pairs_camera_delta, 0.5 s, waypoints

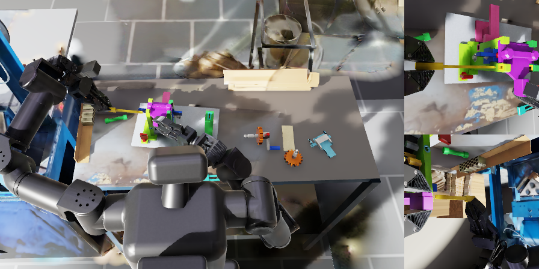R -165 -45 1298, -82 -47 34, 1 -60 -80, 26. L -361 -103 1331, 49 50 71, -9 84 -53, 12. Camera 1276, 0 -52 -85

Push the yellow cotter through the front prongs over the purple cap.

R: rotation rx=+0.1 ry=+0.0 rz=+0.0 grip=-14 | L: position x=+7 y=-1 z=-1 rotation rx=+0.4 ry=+0.3 rz=+0.1 grip=-12
